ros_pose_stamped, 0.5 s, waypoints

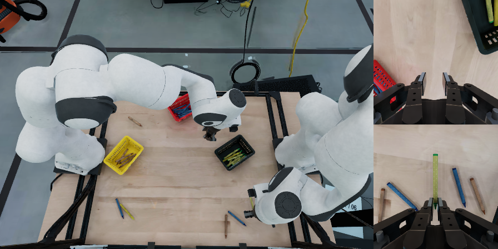R -250 -268 62, 0 -1 -100, 14 -99 1, 7. L 92 -75 97, 5 25 -97, -99 -8 -7, 28. Camera -312 4 1016, 44 1 -90, 1 -100 -1
right_pose: {position: {x: -0.2498, y: -0.2677, z: 0.0619}, orientation: {x: 0.997, y: 0.072, z: -0.002, w: 0.006}}
right_gripper: {position: 0.0071}
left_pose: {position: {x: 0.0921, y: -0.0751, z: 0.0971}, orientation: {x: -0.732, y: 0.669, z: 0.064, w: 0.109}}
left_gripper: {position: 0.0279}

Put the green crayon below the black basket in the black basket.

right_pose: {position: {x: -0.1189, y: -0.1913, z: 0.0992}, orientation: {x: 0.970, y: -0.240, z: 0.010, w: 0.044}}
right_gripper: {position: 0.0000}
left_pose: {position: {x: 0.1488, y: 0.0811, z: 0.1021}, orientation: {x: -0.590, y: 0.785, z: 0.126, w: 0.143}}
left_gripper: {position: 0.0280}
